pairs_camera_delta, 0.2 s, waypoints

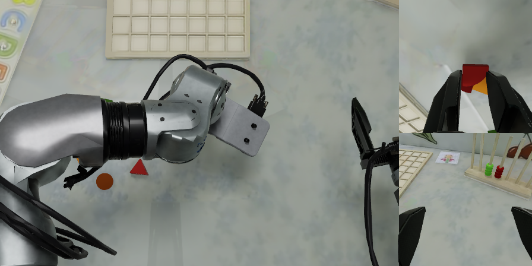R 244 -41 585, -16 -89 43, 99 -17 3, 82. L 0 -20 665, 1 13 99, -46 88 -11, 22. Camera 686, 0 -13 -99

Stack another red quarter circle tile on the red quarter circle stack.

R: position x=+1 y=+1 z=+0 rotation rx=-0.1 ry=+0.1 rz=+0.0 | L: position x=-10 y=+2 z=-10 rotation rx=+0.6 ry=+1.6 rz=+12.4 grip=-11
